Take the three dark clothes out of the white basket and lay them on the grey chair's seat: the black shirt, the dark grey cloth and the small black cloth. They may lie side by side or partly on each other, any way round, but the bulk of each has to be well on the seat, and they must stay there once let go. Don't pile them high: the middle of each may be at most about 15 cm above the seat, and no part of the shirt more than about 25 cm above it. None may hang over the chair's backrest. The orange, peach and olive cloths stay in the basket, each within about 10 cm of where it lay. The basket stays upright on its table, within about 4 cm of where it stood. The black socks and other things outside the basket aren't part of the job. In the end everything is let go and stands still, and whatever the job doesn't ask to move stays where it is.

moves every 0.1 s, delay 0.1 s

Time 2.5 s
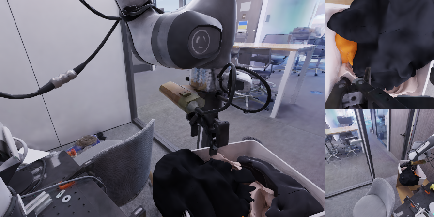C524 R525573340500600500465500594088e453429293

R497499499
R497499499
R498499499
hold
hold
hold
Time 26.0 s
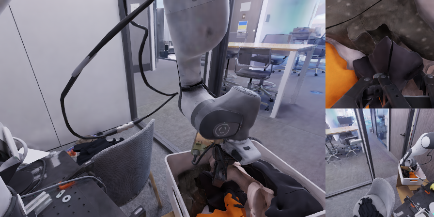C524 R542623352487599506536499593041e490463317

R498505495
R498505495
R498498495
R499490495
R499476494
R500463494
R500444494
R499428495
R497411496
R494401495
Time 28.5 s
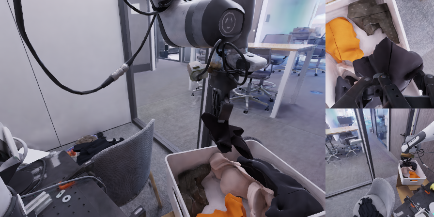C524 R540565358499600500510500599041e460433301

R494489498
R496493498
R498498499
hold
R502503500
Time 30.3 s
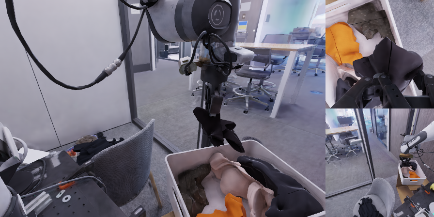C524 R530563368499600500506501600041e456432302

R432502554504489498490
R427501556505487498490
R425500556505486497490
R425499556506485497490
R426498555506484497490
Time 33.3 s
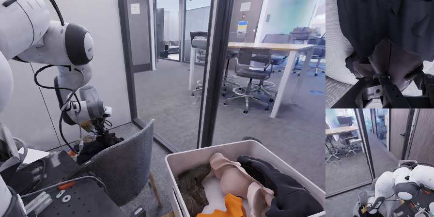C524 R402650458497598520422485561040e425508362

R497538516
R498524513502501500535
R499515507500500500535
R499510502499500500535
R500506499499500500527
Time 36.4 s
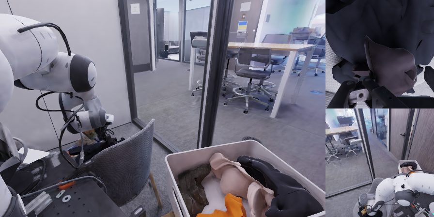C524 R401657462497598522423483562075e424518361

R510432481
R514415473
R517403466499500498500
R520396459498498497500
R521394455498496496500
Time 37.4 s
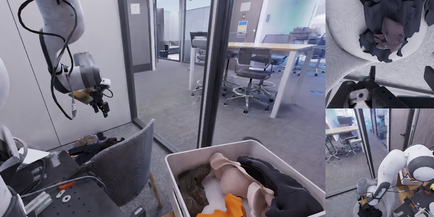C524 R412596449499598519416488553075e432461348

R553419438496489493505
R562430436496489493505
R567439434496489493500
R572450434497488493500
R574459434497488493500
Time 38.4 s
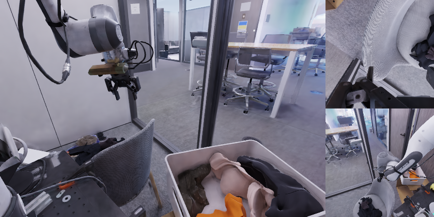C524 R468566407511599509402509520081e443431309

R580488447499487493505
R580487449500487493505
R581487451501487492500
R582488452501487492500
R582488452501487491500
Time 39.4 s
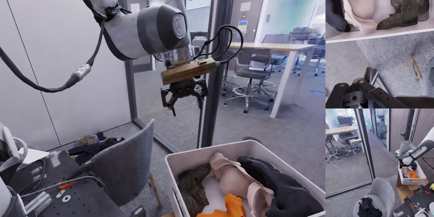C524 R525563368522597506403522487087e451429297

R588494459501490492500
R591501461501491493500
R593507463501492494500
R592516465501494494500
R592523467501496495500
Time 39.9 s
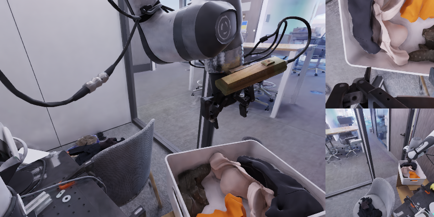C524 R557565347526596507407527475087e462433296

R583533474501498495500
R576539481502499496500
R561543492503500496500
R551545500503500497500
R540540505503500497500
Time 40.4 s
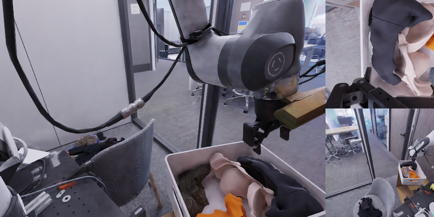C524 R575578338526596506408527473087e477442299

R532534508503501496500
R526520509503501496500
R521508508503501496500
R518499507502501496500
R517494505502501496500
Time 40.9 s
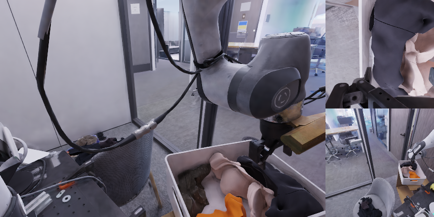C524 R579588339526596507408527472087e485449301

R516493504502501496500
R514494504502501496500
R512496503502501497500
R508499501
R504501500
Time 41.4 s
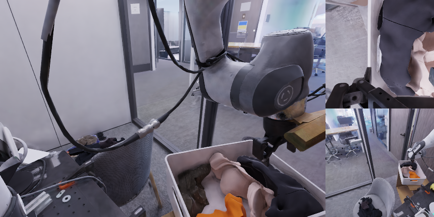C524 R582586340529595508408530473087e486450301

R502502500
hold
hold
hold
hold
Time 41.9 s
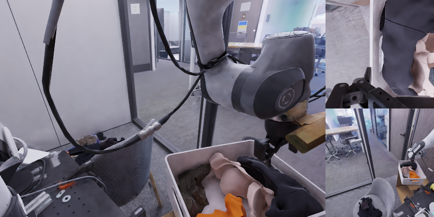C524 R583587340529595509409530473087e488452302

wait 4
R501510501
R503520501
R506536503500501500500
R510549504
R512555505
R514557505
R513551503
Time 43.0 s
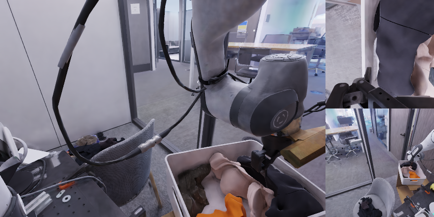C524 R584601341528595509408530473087e493459304

R511544502
R509534501500503499500
R508525500500503499500
R507515500500503499500
R503510499
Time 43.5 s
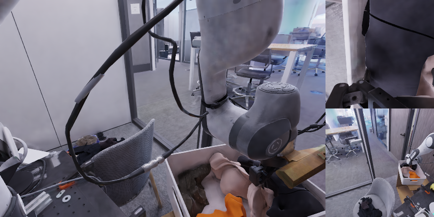C524 R586613342529595510409531473087e499469307

R501509498499503500460
R501509498499503500460
R500510498499503500460
R496514497498502502460
R493518496498502502460
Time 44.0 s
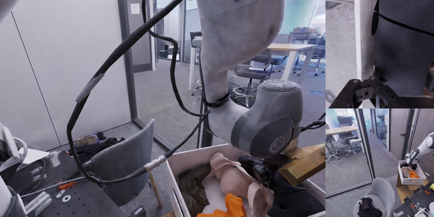C524 R589610342532594510409533474060e499469307

R492518496498502503460
R492518497498502503460
R492518497498502502460
R492518497498502502490
R492517497498502502490
R492517497498502502490
R492517497498502502490
R491513496498502502490
R490509496498502502490
R488505496498502502490
R487501495498502502490
R486498495498502502490
R485494495498502502490
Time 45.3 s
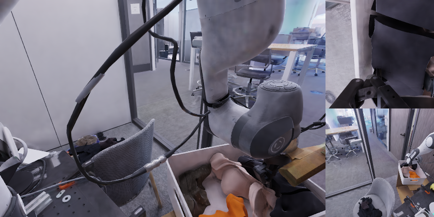C524 R588610342531594510409533474057e498468306

R484490495498502502490
R484485494498502502460
R486480495498502502460
R485475495498502502460
R484471494498502502460
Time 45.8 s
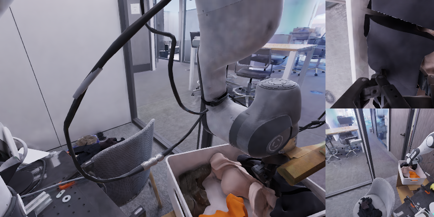C524 R586608342531594510409533474047e497466306

R483467492498502502460
R481465491498502502490
R480463490498502502490
R480462490498502502490
R481460491498502503490
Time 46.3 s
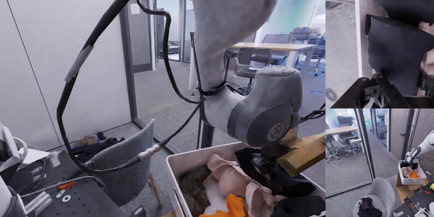C524 R584600342532594511409533474046e493459304

R481453491498502503490
R481446492498502503490
R480434492498502502490
R478424492498502502490
R474415493498504506490
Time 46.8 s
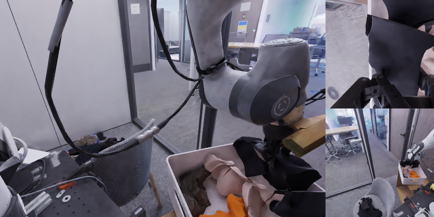C524 R584584341532594510409533474046e485449301

R471409493497506510490
R467413498496510516490
R466418502496514521490
R469431508496515521490
R474442512496515519490
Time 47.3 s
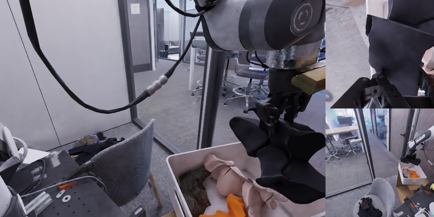C524 R574553343512599504402512482046e471437296

R480457513497513515490
R483467512497511511490
R488479507497508507490
R492487502497506504490
R495492498497505503490
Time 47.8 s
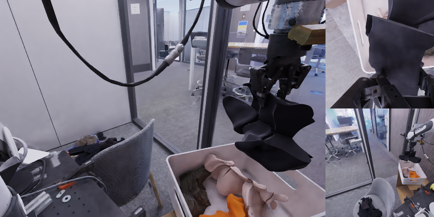C524 R569544347501600502401502488046e468435296

R496494497498505502490
R497494497498505502490
R498494497498505501490
R499494497498504501490
R499495498
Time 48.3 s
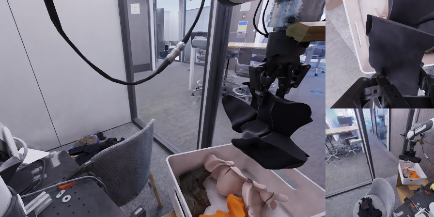C524 R569544347500600501400500491046e468435296

R499497498
R500498497
R500499497
R500500497
R500500497
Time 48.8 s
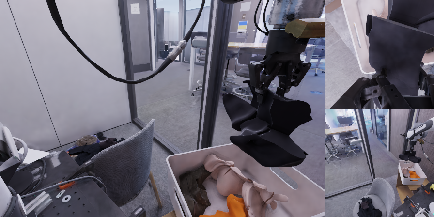C524 R569543347499600501400499493046e468435296

R500500498
hold
R488498509
R476497518500502500490
R459495531500503500490
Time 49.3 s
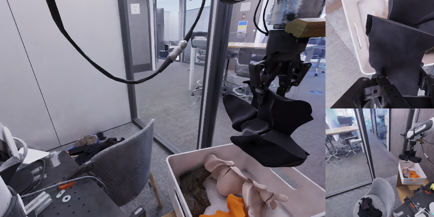C524 R566542349499600500400499494046e465434297

R446494539500505500490
R432493547500506499490
R424492551500508499490
R420492553500510499490
R419492553501511499490
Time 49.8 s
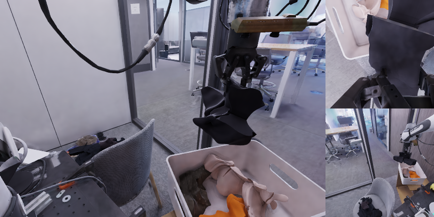C524 R545540367499600499400499502046e458431298

R419494552501512498490
R420495552501513498490
R420497551501513498490
R420499551501514498490
R421501550501514499490
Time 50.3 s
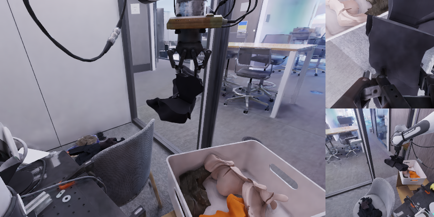C524 R514537389499600499402499517046e448429299

R421503550501515499490
R421505548501515499490
R421507548501515499490
R420511547501515499490
R419515548501515499490
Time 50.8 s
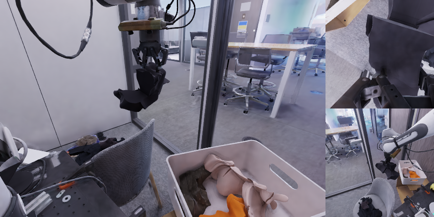C524 R481537407500600498407500535046e443429302

R420521549502515500490
R420525551502514500490
R425538551503513501490
R428549550503513501490
R438567546503512502490
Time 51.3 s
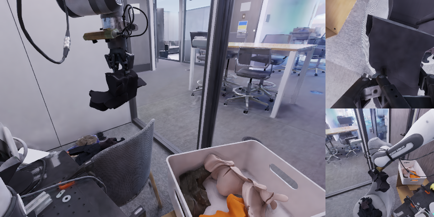C524 R447548421502600498415503552046e442433314

R446580541502512503490
R458591535502511503490
R469598530502510503490
R480602525502507503490
R487604521502505503490
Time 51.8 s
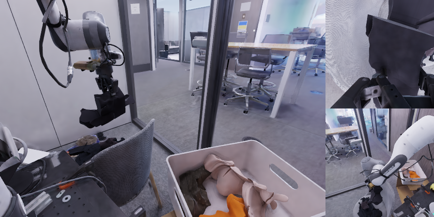C524 R433580428502600498421503562046e444446333

R493605518502503502490
R496605515502502502490
R497602514502502502490
R496599513503501502490
R496591513503501502490
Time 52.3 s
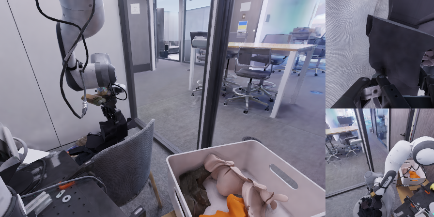C524 R433613429501600497422503563045e445464349

R496584512503501502490
R496573512503501501490
R496565512503501501490
R496553511503501501490
R496545510503501502490
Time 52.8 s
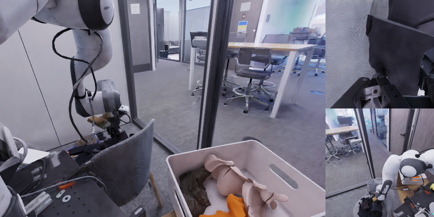C524 R433640429501600497422503563045e444484358

R496530509503501502540
R497519508503501502540
R496511506503500501540
R495507504502500501535
R495508501502500502525
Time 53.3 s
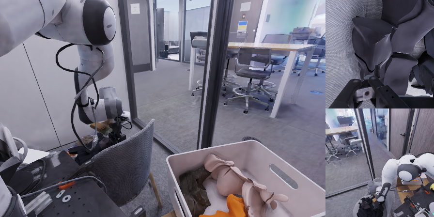C524 R433644432501600499422502563078e444490360

R496509499501501502515
R497509498501501502506
R498508498
R499505499
hold
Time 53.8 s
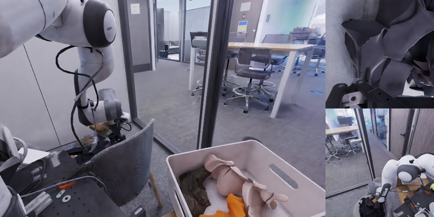C524 R431646431500600499423501563088e444491360

hold
R501498501
R500498500
hold
R498499499
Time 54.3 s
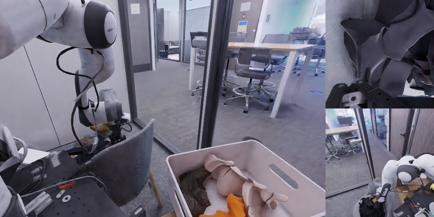C524 R432647432500600500423500564088e444492360

R498499499
R498499499
R498499499
R498499499
R499499499
R499499499
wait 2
R500499498
R500499498
R500499498
R500499498
R500486498
R500473498
R500453498
R500437495
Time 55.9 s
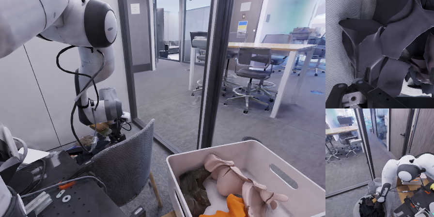C524 R431643433499600501423499564088e444488359

R497420492
R495409488
R489402485
R484399483498498499500
R478399481498498499500
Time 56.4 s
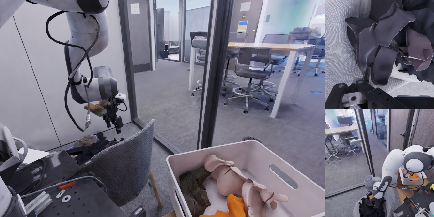C524 R427613435499600501424498565088e444468351

R474401480498498499500
R470406480498498499500
R468411481
R469420483
R471428486
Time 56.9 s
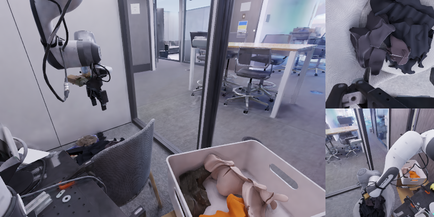C524 R413576431499600500423499564088e439447335

R476438488
R479446490
R487465493
R494480495
R499492497
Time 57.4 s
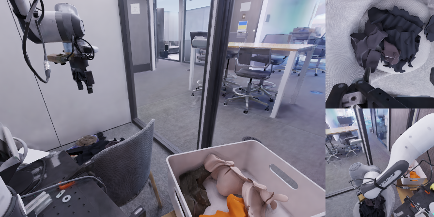C524 R406560429499600500423500563088e435439327

R502498498
R502499499
R502498500
R502497501
R502497501
R502497501
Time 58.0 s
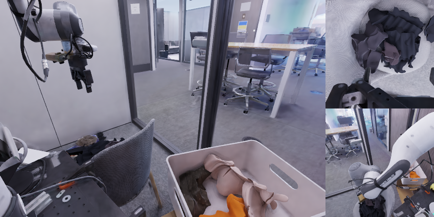C524 R406560428499600499423500564088e435439326

R501498501
hold
hold
hold
hold
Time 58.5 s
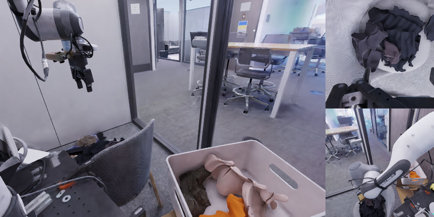C524 R406560428500600500423500564088e435439326

hold
hold
hold
hold
hold
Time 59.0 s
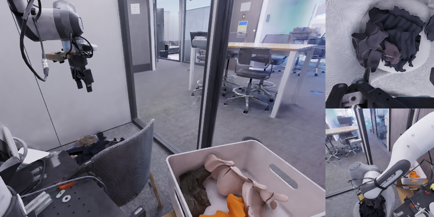C524 R406560428500600499423500564088e434439326

hold
hold
hold
hold
hold
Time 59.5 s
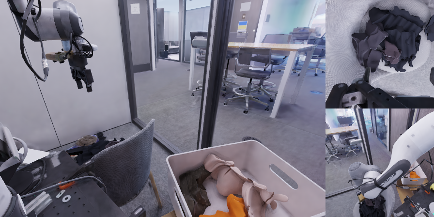C524 R406560428500600499423500564088e434439326

hold
hold
hold
hold
hold
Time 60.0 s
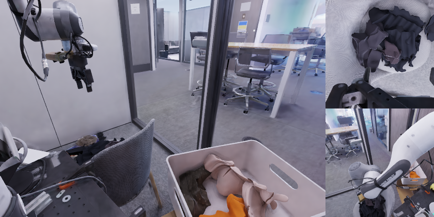C524 R406560428500600499423500564088e434439326

done
